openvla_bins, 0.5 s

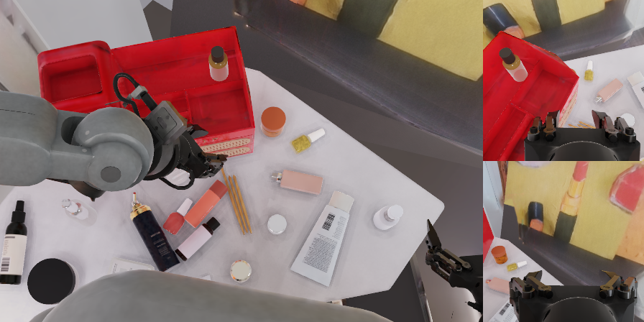R 333 92 873, -6 -65 76, 100 -8 0, 89. L -45 -25 925, 39 -8 92, 63 75 -20, 53. Camera 1107, 0 -26 -97

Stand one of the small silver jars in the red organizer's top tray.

128 128 128 128 128 128 255 136 185 137 122 128 167 194
